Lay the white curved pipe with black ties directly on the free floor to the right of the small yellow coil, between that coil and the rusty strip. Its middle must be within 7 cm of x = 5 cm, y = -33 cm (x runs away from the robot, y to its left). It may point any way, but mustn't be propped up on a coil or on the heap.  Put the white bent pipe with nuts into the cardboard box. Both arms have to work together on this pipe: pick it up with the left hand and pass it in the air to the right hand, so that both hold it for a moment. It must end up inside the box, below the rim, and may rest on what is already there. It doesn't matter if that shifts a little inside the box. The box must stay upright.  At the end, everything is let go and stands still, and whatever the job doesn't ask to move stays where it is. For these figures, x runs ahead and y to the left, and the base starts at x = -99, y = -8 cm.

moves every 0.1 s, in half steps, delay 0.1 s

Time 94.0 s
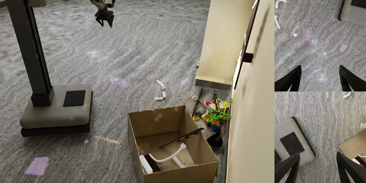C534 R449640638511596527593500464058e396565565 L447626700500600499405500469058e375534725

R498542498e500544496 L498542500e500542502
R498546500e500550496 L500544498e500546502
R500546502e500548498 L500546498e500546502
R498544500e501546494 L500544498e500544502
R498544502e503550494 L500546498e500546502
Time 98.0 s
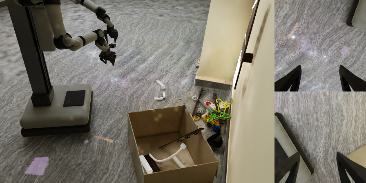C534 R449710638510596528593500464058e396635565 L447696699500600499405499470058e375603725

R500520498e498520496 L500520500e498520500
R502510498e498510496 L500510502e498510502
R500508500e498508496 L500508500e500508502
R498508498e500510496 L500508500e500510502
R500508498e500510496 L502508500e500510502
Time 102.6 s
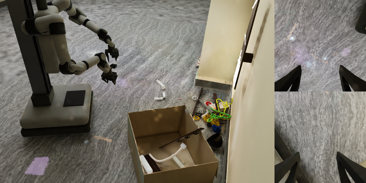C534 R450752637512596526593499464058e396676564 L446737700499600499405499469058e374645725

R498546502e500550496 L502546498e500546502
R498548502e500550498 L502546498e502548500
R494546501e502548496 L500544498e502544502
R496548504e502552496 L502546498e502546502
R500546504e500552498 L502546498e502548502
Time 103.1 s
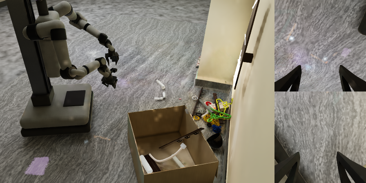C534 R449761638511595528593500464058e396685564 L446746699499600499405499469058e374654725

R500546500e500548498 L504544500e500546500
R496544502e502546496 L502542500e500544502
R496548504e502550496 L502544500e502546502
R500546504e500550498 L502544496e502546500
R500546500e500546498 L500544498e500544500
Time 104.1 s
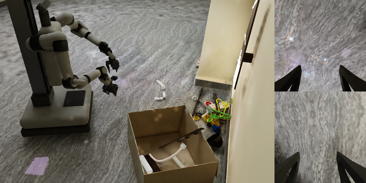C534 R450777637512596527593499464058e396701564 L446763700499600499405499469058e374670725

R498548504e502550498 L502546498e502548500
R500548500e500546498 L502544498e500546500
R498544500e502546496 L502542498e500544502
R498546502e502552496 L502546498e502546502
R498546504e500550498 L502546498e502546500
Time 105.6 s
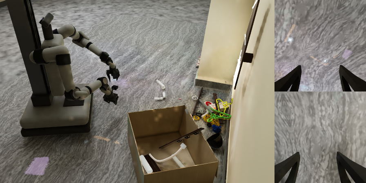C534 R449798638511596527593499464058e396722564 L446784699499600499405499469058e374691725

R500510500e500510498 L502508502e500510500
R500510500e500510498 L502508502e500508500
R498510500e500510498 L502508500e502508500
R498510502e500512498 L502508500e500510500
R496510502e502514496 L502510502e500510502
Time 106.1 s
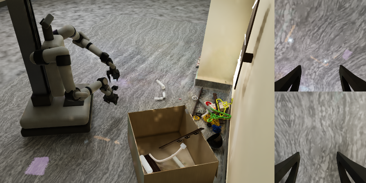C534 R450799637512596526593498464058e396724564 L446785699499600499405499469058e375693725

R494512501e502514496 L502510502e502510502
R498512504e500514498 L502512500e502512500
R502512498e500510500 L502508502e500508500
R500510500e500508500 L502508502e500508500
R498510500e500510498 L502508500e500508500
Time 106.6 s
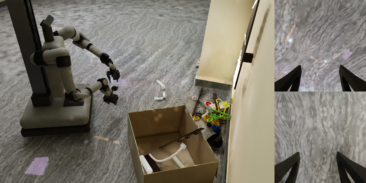C534 R449801638511596528593500464058e396725564 L447786699499600499405499469058e375694725

R498510500e500510498 L500510500e500510500
R498510502e500512498 L502508502e500510502
R498510502e500514498 L502508502e502510502
R496508504e502514496 L504506502e502508502
R495506506e502512496 L502506500e502506502
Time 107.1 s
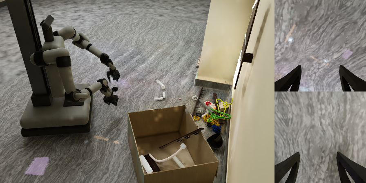C534 R449802637511596526593499464058e396726564 L446787699499600499405499469058e374695725

R500506504e502510498 L502506500e502506500
R502506498e500504498 L500504500e500504500
Re500502500 Le500502500
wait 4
B505501502
B510501503
B515502503
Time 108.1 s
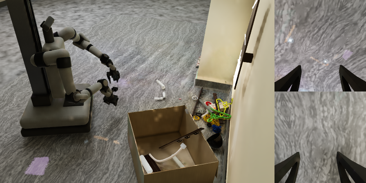C534 R449802638511595528593500464058e397727564 L447788699499600499405499469058e375696725

B518502504
B519502504
B519502504
B519502504
B519503504
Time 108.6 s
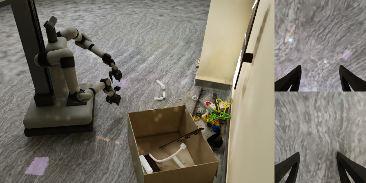C534 R455802641510595528594500465058e403727566 L452788701499600499405499468058e380696727

B519503504
B519503504
B519502504
B519502504
B519502504
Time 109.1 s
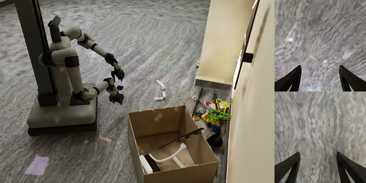C534 R460802643510595528594500466058e409727568 L456788703499600499405499467058e384696728

B519503504
B519503504
B519503504
B519502504
B519502504
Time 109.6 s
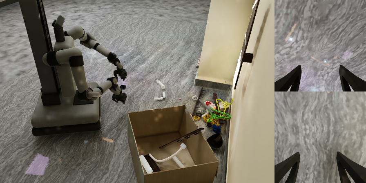C534 R467802646510595528594500467058e416727570 L462788706499600499406499466058e389696730

B519502504
B519502504
B519503504
B519503504
B519503504
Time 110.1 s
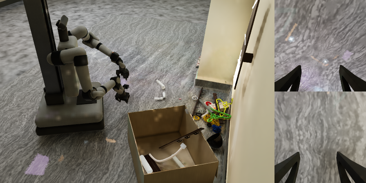C534 R472802648509595528595500468058e423727572 L467788709499600499406499465058e394696731

B519502504
B519502504
B519502504
B519502504
B519503504
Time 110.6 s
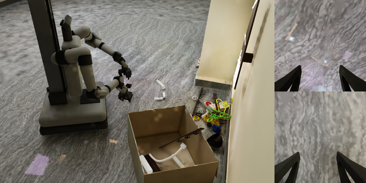C534 R478802650509595528595500469058e429727574 L472788711499600499407499464058e398696733

B519503504
B519503504
B519502504
B519502504
B519502504
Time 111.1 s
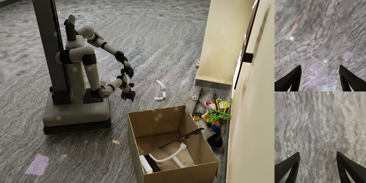C534 R483802653509595528595500470058e435727576 L477788713499600499407499463058e403696735

B519502504
B519503504
B519503504
B519503504
B519502504
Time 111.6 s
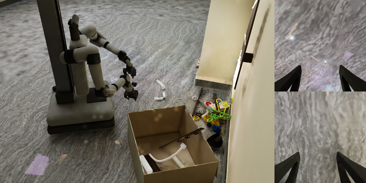C534 R489802656509595529596500471058e442727578 L482788716499600499407499462058e409696737

B519502504
B519502504
B519502504
B519502504
B519502504
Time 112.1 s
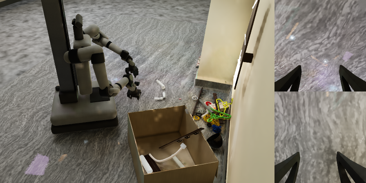C534 R495802659508595529596500472058e449727580 L487788719500600499408499461058e413696739

B519503504
B519503504
B519503504
B519502504
B519502504
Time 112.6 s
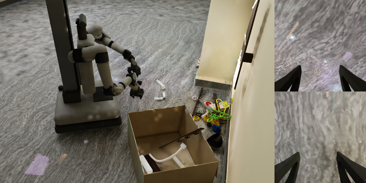C534 R500802661508595529596500473058e455727582 L492788721500600499408499460058e418696740

B519502504
B519502504
B519502504
B520503504
B520503504
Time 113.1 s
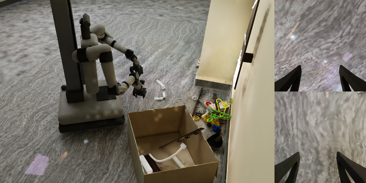C534 R506802664508595529597500474058e462727585 L497788724500600499409499459058e423696743

B520503504
B519502504
B519502504
B519502504
B519502504
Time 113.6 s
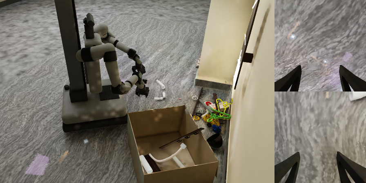C534 R512802667507595529597500475058e468727588 L502788727500600499409499458058e428696745

B519502504
B519502504
B519503504
B519503503
B519503504
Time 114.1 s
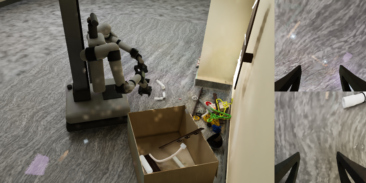C534 R517802670507595529597500476058e475727590 L507788730500600499409499457058e432696747

B519502504
B519502504
B519502504
B519502504
B519502504
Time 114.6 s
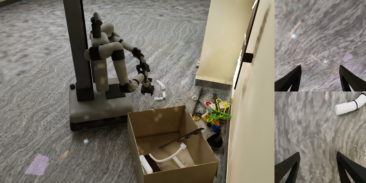C534 R523802673507595529597500477058e481727593 L512788733500600499410499457058e437696749

B519502504
B519503504
B519503504
B519503504
B519502504
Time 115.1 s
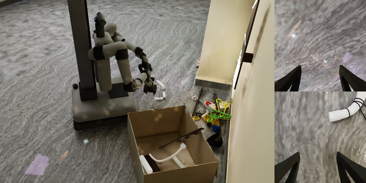C534 R528802676506595529598500478058e486727595 L516788736500600499410499456058e441696751

B519502504
B519502504
B519502504
B519502504
B519502504
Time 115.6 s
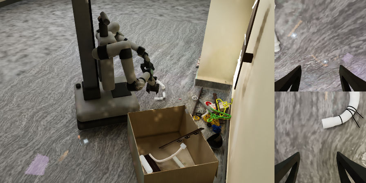C534 R533802679506595529598500479058e493727598 L521788739500600499411499455058e446696753

B519502504
B519503504
B519503504
B520503504
B520502504
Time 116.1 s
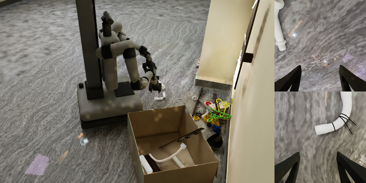C534 R538802682506595529598500480058e499727601 L526788742500600499411499454058e450696755

B519502504
B519502504
B519502504
B519502504
B519502504
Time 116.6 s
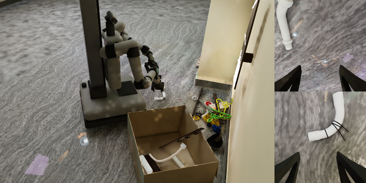C534 R544802686506595529598500481058e505727603 L530788745500600499412499453058e455696758

B519502504
B519502504
B519502504
B519503504
B519503504
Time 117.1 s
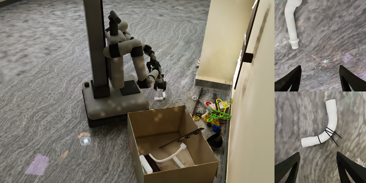C534 R549802689505595529598500482058e511727606 L535788748500600499412499452058e459696760

B519503504
B519502504
B519502504
B514501502
B510501501
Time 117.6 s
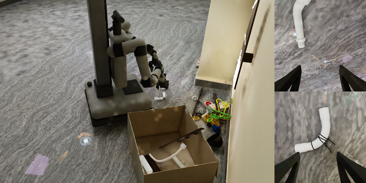C534 R554802692505595529599500483058e517727609 L540788751500600499413499451058e464696762

B505501501
hold
hold
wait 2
R503516505
R508528509
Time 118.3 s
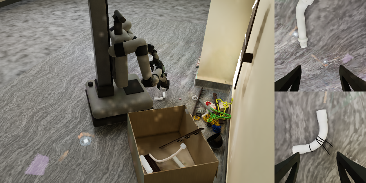C534 R556803692505596529599500483058e519728611 L541788752500600499413499451058e465696763

R514548517
R518558529504500501500
R513554525
R507544523
R502530520
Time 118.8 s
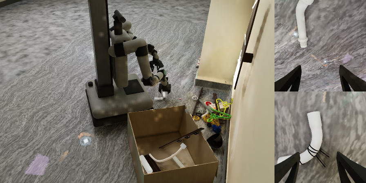C534 R560815696505596529599500483058e519729618 L541788752500600499413499451058e465696763

R500520513
R500510506
R497506503
R497504503
R497502503
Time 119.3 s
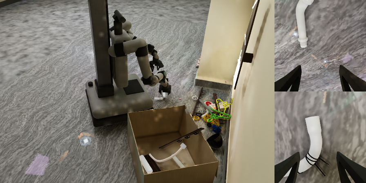C534 R561818698505596529599500483058e519730621 L541788752500600499413499451058e465696763

R497504501
R497504501
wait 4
R499510502
R500516506
R498528512
R499534516
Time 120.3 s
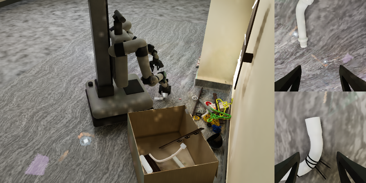C534 R561821699505596529599500483058e518730624 L541788752500600499413499451058e465696763

R497530516
R497524516
R500516513
R500510508
R501504503498500499460
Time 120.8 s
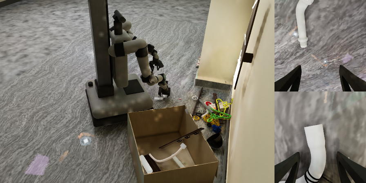C534 R560826701504595529599501483058e518731629 L541788752500600499413499451058e465696763

R502502501498500499460
R500502500500500500460
R500502500500500500478
R501502496498500499478
R501502498498500499478
